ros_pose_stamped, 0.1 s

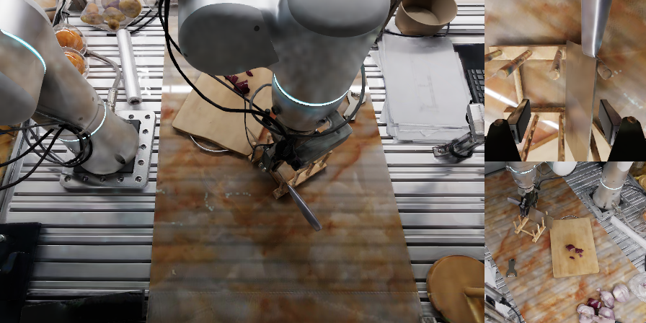R 452 -71 100, 1 0 -100, -84 -54 -1, 70. Camera 360 -315 723, -1 36 -93, 100 1 -1
pose: {position: {x: 0.4524, y: -0.0712, z: 0.1005}, orientation: {x: -0.879, y: 0.477, z: -0.005, w: 0.001}}
gripper: {position: 0.0701}

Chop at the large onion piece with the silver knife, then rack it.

pose: {position: {x: 0.4472, y: -0.0710, z: 0.0779}, orientation: {x: -0.879, y: 0.477, z: 0.000, w: -0.002}}
gripper: {position: 0.0706}
